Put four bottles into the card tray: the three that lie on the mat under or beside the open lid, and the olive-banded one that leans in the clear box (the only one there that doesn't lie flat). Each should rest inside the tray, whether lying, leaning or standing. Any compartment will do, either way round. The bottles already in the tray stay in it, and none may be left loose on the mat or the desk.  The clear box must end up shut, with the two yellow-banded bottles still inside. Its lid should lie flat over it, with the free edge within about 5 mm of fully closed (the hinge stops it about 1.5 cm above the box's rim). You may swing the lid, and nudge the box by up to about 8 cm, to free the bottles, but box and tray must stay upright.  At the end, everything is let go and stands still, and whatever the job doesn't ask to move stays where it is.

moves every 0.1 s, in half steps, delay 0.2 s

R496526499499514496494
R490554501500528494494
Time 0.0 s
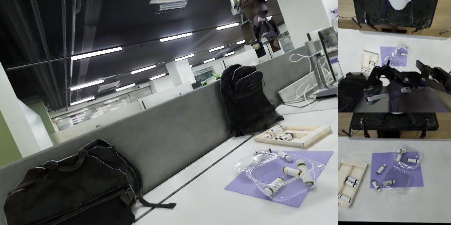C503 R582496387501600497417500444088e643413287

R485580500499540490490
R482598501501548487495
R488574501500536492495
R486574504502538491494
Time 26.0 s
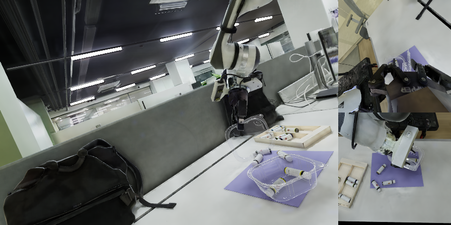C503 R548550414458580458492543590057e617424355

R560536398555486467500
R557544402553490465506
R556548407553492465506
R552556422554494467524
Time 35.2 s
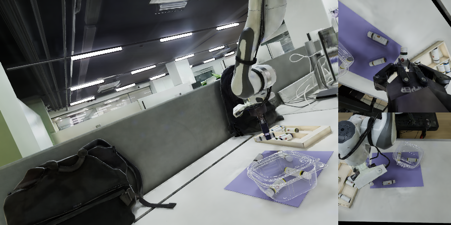C503 R594581460502600501540499592023e612440372

R577496494499508502490
R565492497501508504490
R558492499501506504490
R549492499501504504490
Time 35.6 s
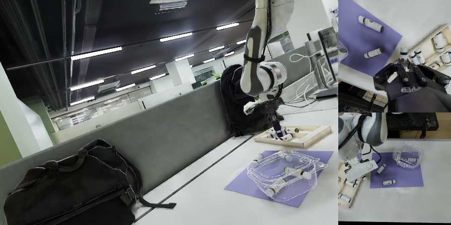C503 R606583458502600499543500590023e616439372

R541492500
R535492499501504504490
R529492501
R523492502
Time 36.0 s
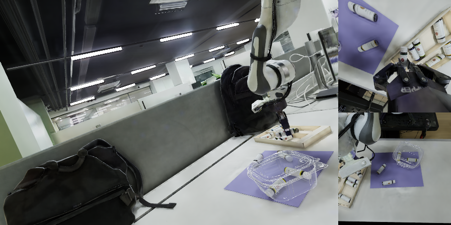C503 R614584458502600499545500589023e619439373

R519490503
R516490504
R516492506
R516492506
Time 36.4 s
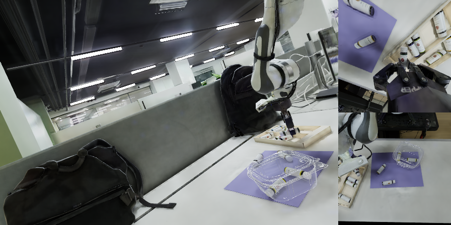C503 R617585457501600499546500589023e620439373

R512492505
R508492506
R502490508
R500490506
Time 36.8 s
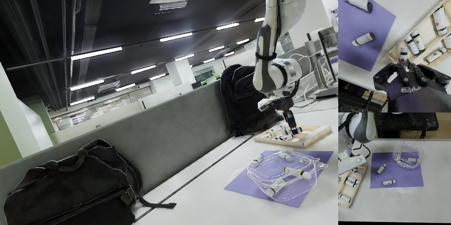C503 R619585457501600499546500589023e621439373

R500490506
R500490506
R500490506
R497490505
R497492505
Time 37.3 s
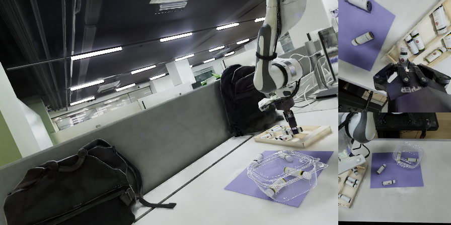C503 R620585458501600500546500589022e622439373

R495494503
R494496502
R496500499
hold
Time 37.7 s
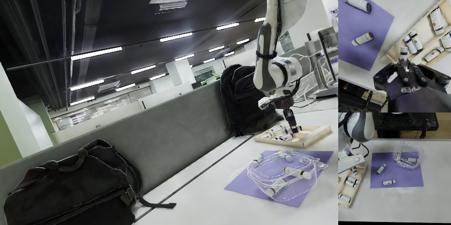C503 R620584458500600500546500589022e622438373

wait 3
R498524499498502499490
R494548500
R494560500
R495566503
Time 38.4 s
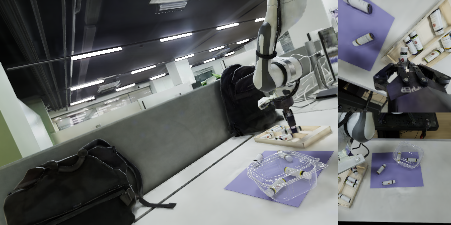C503 R619584458500600500546500589022e622439373

R497556511
R498542517
R498526517
R498516517
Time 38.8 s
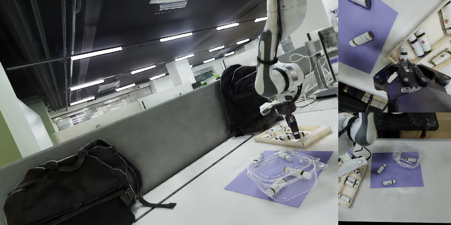C503 R619591456500600497546502589022e622442376

R498512517
R498510515
R497512513
R499512511
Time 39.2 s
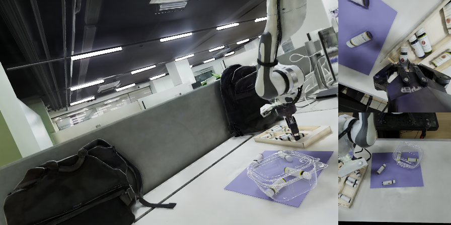C503 R619592457500600498546502589022e621443377

R498510507502502499514
R499506504502502499508
R501502502502502499508
hold
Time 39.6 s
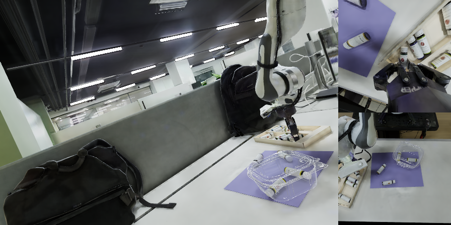C503 R618594458500600499546501589028e621444377

hold
R503498497
R503498497
R503498497
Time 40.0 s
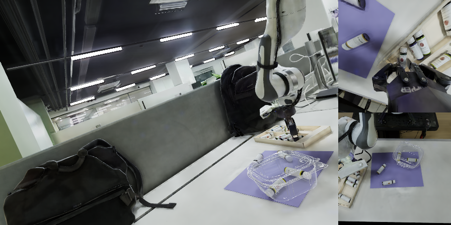C503 R618594458500600500547500588030e621445378

R501498498
R501498498
hold
R499468496
R499440496
R486410493498488501500
R471390485498478501500
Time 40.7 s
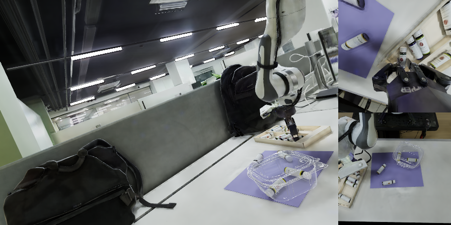C503 R619592459500600501547499588030e621443376

R454408473496462499500
R445434465496450499500
R440464460495442497500
R440484462495440497500
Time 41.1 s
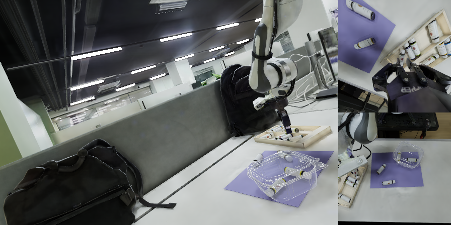C503 R614581461500600502539498592030e620438372

R441492464495438497506
R440494468496438499506
R441490472496438499507
R442488474496438499500
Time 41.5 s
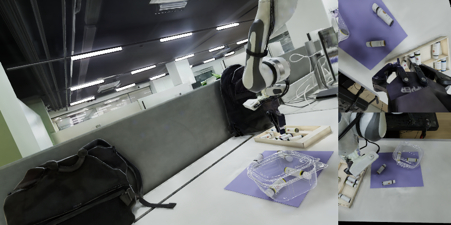C503 R602579456500600501509499600036e617436370

R442488476498438499500
R440488476498438499500
R436488475498438499500
R429490475498438499500
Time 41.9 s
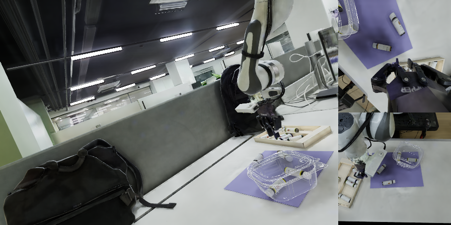C503 R592579454500600501481499598038e616436369

R424494477498440499500
R424496478498444499500
R438498485497454497500
R448502491497462497500
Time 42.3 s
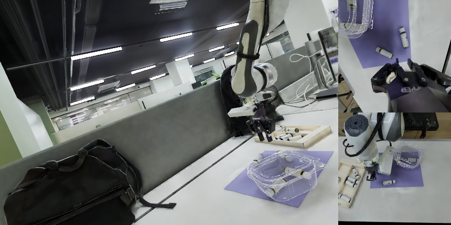C503 R581579451499600501458499591038e614436369

R459506494497470497500
R466508496497474497500
R471510499497478497500
R475510500498482499500
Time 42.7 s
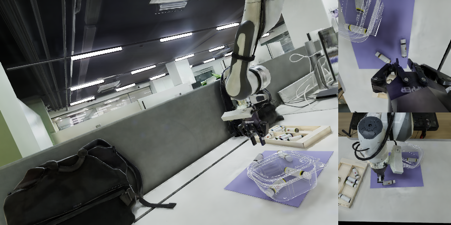C503 R572579448499600501443499582038e611436368

R480508501498484499500
R482506503498484499500
R483506505497484497500
R483506505497486497500
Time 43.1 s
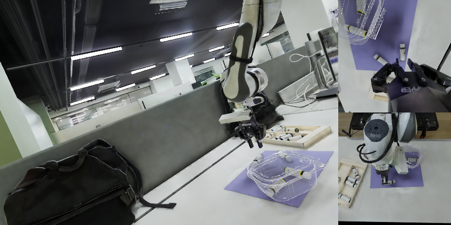C503 R568580447499600500438499579038e609437368

R485506504497488497500
R490504503498490499500
R495502503498490499500
R499502504498492499500
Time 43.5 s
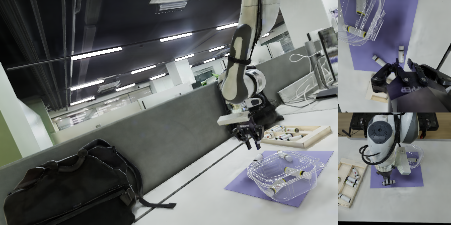C503 R566580447499600500436499577038e609438369

R502502506498492499500
R502502506498492499500
R502502506498492499500
R501502504498494499500
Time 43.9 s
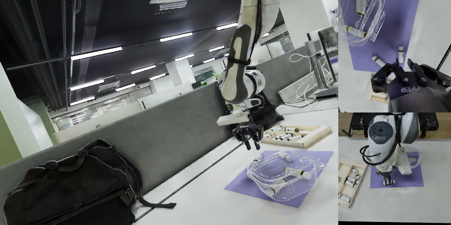C503 R566580447499600500435499576038e608438369

R501500504
hold
hold
hold
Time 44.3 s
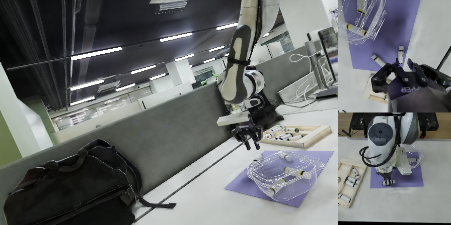C503 R566581447500600500433500574038e609438369

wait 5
R499524498
R499548496502496499500
R499566496
R496576501
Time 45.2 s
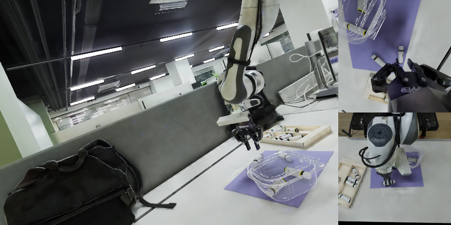C503 R566581447500600499433501574038e609439370

R496568507
R495556512
R496538516
R496524518
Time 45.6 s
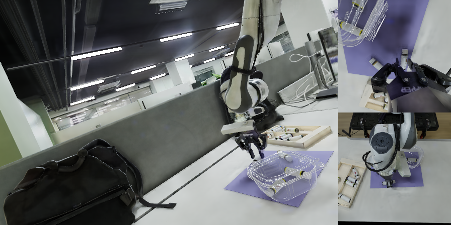C503 R566592445500600497432502573038e608444374

R498512515
R500504515
R499502513
R501502512
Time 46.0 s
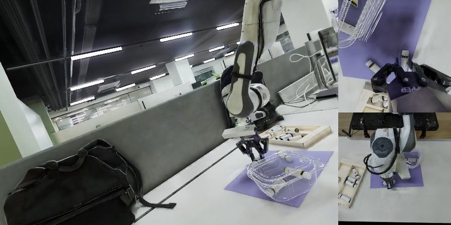C503 R565595445500600497432502573038e607447375

R501502510
R500502508
R499502504502500499462
R500502500500502500462
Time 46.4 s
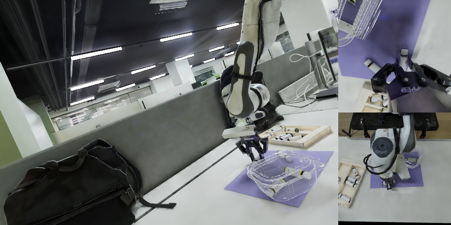C503 R565595447500600499431501573038e606447375

R500502500500502500464
R502502499500502500475
R502502499500502500477
R499502498500502500478
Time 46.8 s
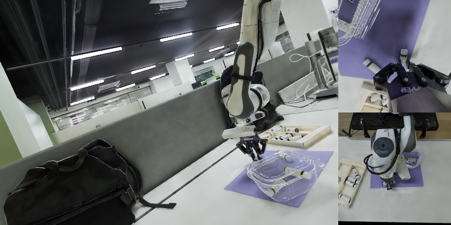C503 R565595447500600500431500572022e606447375

R499502498500502500478
hold
hold
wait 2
R499474498
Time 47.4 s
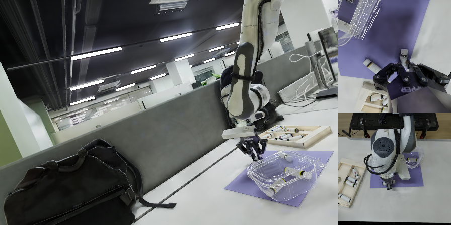C503 R565595447500600500432500573022e606447375

R499448498
R507414504498506501490
R515380509498512501490
R534386518498526499490
R551406528496538499490
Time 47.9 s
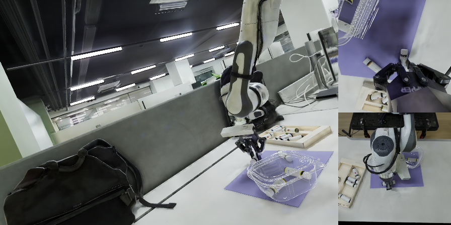C503 R565592449500600501433499574022e606446374

R564440531496544499490
R567468534496548499490
R564484539496550499490
R559490545494550502490
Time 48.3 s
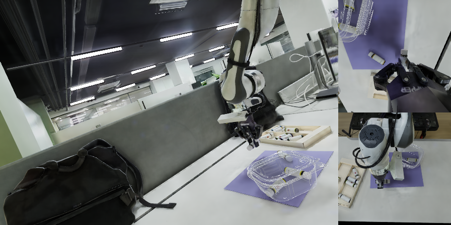C503 R571580455500600502447499585022e608440371

R554492548494550502490
R553496552494552502490
R552498555496552501490
R552498555497552503490
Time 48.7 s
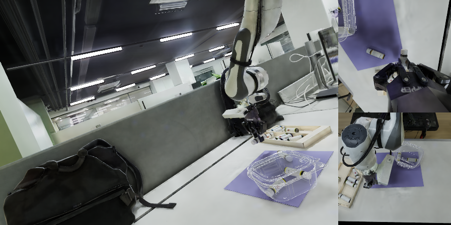C503 R582579462501600502474499597022e610442372

R554500558497550503490
R557502561495550503490
R561504567495548503490
R561506567495544503490
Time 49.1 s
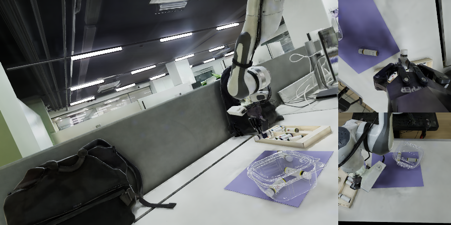C503 R590580469501600502497498600022e611445375

R553508561495538503490
R545510552495530503490
R534508545495522503490
R527506539495516503490
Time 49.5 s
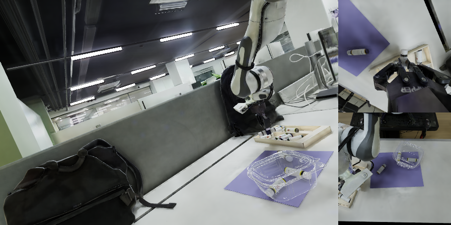C503 R600581478502600502518498598022e613450379

R521504532495512503490
R517500527497510503490
R514498521497510503490
R513498517495508505490
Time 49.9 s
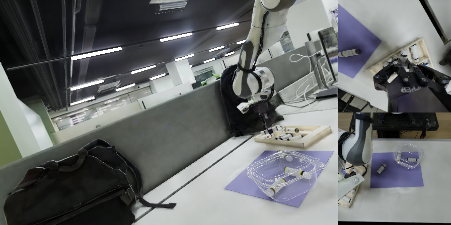C503 R606584484502600502527498596022e614455382

R512496513495508505490
R512496513495508505490
R512496513495506503490
R506496509495504503490
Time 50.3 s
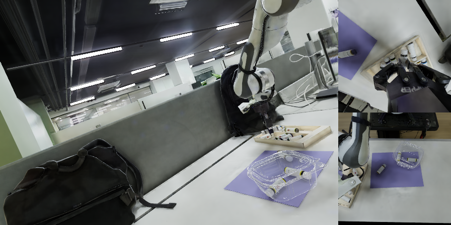C503 R607584486502600502530498595022e614457383

R503494505495504503490
R501494502495502503490
R500492500495502505490
R500492500495502505490
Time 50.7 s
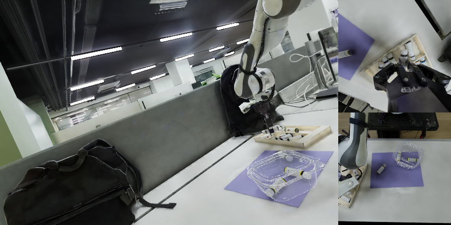C503 R609585488502600502532498595022e615459384

R500490500495502505490
R500492500
R498494501
R496498499
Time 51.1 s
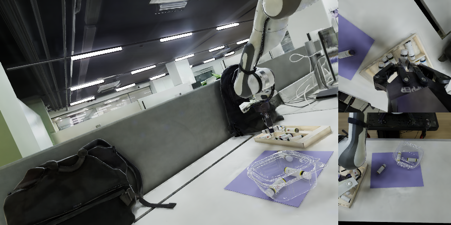C503 R609584488501600500533499594022e615459384

R495500497
R495502497
hold
hold
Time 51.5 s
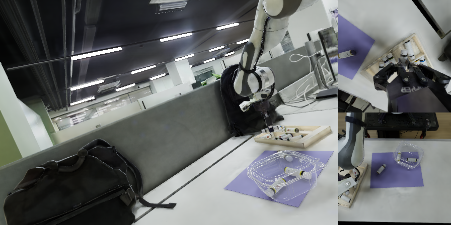C503 R609584488500600500533500594022e616459385

hold
hold
hold
R499524502
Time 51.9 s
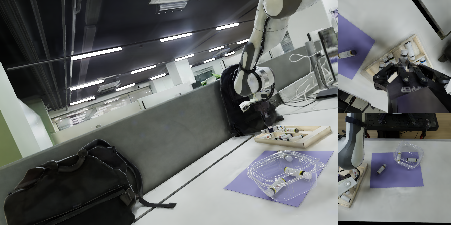C503 R608584488500600499532501595022e616459385

R497546503
R495558505
R496560509
R498546515
R498530517
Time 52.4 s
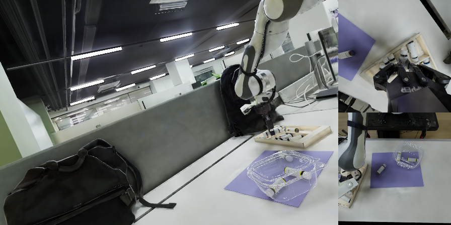C503 R608590486500600498532502595022e616462386

R498514515
R498504515
R497500513
R497498513
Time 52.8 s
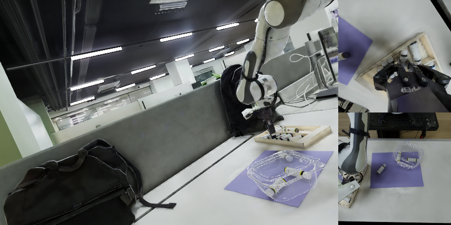C503 R608594487500600498532502595022e616465387

R499500511
R498502509
R500502506502500499514
R499502502502500499508
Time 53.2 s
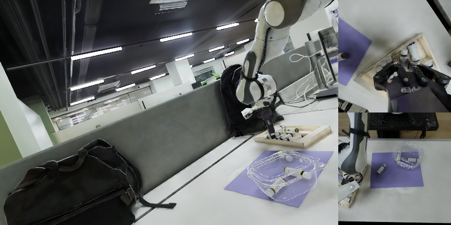C503 R608593488500600499532501595022e616465387

R501502502502500499508
hold
hold
hold
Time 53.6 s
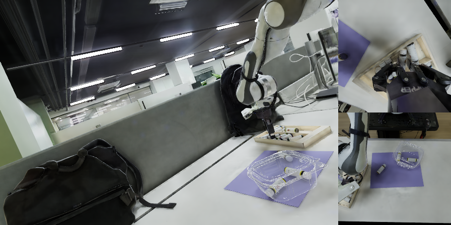C503 R608594489500600500532500595030e616466387

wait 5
R499470496
R499440496
R496414486499488498500
R492392471498476499500
R491408449495460497500
R491430432493452498500
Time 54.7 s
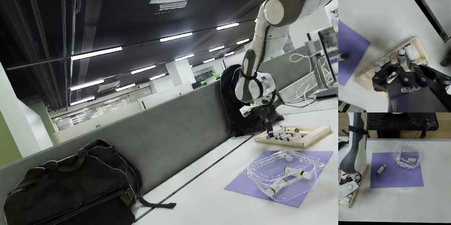C503 R607587491499600503529498596030e616462386

R490458424493446496500
R492476421495444495500
R491484426497442497500
R492486430499442496500
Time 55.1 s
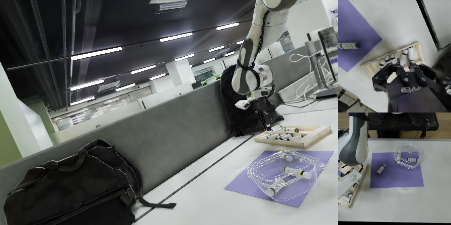C503 R604580484499600501504499600030e616453382

R493484432499442496505
R495480435499442498505
R494478436499442498505
R496478437499442498500
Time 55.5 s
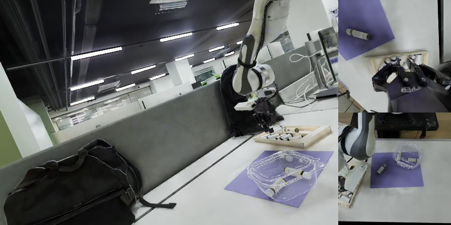C503 R601580476500600500476500597035e616448379

R496478437499444498500
R494480437499444498500
R494480437499442498500
R494480437499442498500
